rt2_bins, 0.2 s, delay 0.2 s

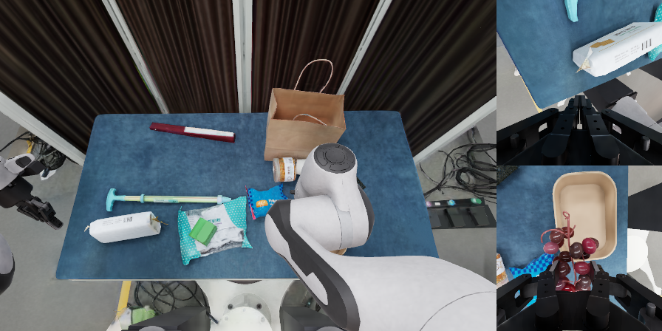R 347 -170 142, -9 0 -100, -99 9 9, 39. L 332 505 150, -42 -38 -82, -11 -88 46, 1. Camera 182 -27 874, 40 1 -91, 0 -100 -1

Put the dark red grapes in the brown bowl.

0 119 115 116 129 129 133 167 128 128 128 128 128 128 255
